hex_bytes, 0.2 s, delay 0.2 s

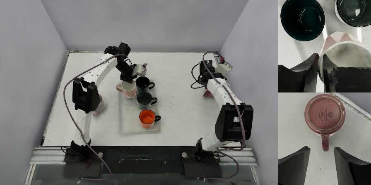R 408 810 542, 64 63 44, 56 1 -83, 41. L -50 821 570, 54 84 -6, -19 5 -98, 7. Camera 962, -1 86 51, 100 1 0

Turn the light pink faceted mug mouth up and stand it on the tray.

8008008008088017FC80780B8007FC7FE8087F1FFF
